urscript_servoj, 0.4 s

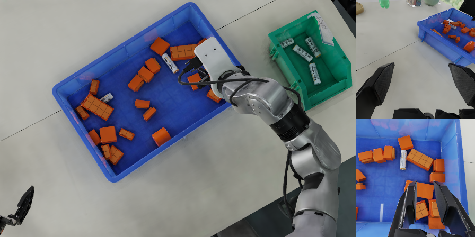R joints -58 -48 27 16 72 64 -21, 413 -185 79, 66 7 -75, 18 -98 6, 23. L joints -31 55 9 34 -25 24 -72, 353 270 111, 65 -64 -41, -63 -75 18, 82. Camera 150 7 1017, 19 -9 -98, -43 -90 0
servoj([-1.0210, -0.8401, 0.4650, 0.2780, 1.2597, 1.1189, -0.3627]) # right
rq_move(184) # right
servoj([-0.5349, 0.9658, 0.1656, 0.5963, -0.4338, 0.4218, -1.2519]) # left
rq_move(0) # left

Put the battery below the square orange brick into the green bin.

servoj([-1.0279, -0.7205, 0.4639, 0.2811, 1.2660, 1.0862, -0.4799]) # right
rq_move(188) # right
